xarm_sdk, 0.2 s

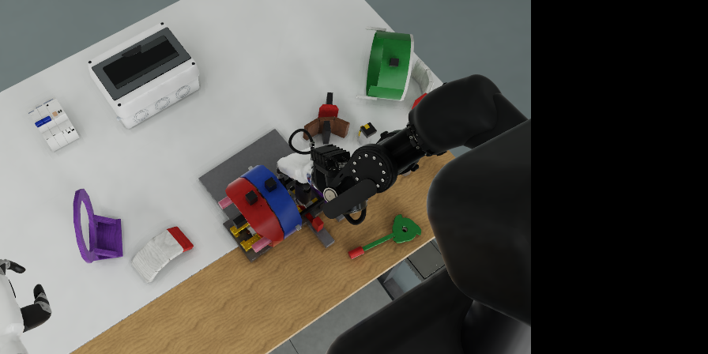R 406 -45 59, -16 65 -74, 99 8 -14, 22, tips -110 116 151, -124 163 166, -106 114 121, -122 112 104, -143 110 95. L 416 408 291, 46 -64 -61, 88 24 42, 27, tips 48 113 187, 51 175 197, 52 125 145, 71 130 131, 93 133 126. Camera 27 244 1173, 36 -22 -91, -52 -85 0
right.set_servo_cartesian([406.5, -44.6, 59.5, -169.5, -40.9, 87.7])
right.set_gripper_position(200)
right.move_thumb(-110.3, 116.1, 150.8)
right.move_index(-123.7, 163.3, 165.5)
right.move_middle(-106.3, 114.0, 121.1)
right.move_ring(-122.0, 112.1, 104.1)
right.move_little(-143.3, 110.0, 95.2)
left.set_servo_cartesian([415.6, 408.3, 291.3, 145.9, 42.2, 80.8])
left.set_gripper_position(236)
left.move_thumb(48.2, 112.9, 186.6)
left.move_index(51.3, 175.3, 197.2)
left.move_middle(52.4, 124.8, 144.7)
left.move_ring(70.6, 129.6, 131.2)
left.move_little(92.7, 133.1, 125.7)

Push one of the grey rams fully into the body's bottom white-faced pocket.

right.set_servo_cartesian([406.0, -43.9, 58.6, -167.1, -40.8, 85.7])
right.set_gripper_position(154)
right.move_thumb(-110.4, 115.9, 150.8)
right.move_index(-123.7, 163.1, 165.5)
left.set_servo_cartesian([415.6, 408.2, 291.3, 145.9, 42.2, 80.8])
left.set_gripper_position(265)
left.move_thumb(48.2, 113.4, 186.5)
left.move_index(51.3, 174.7, 197.2)
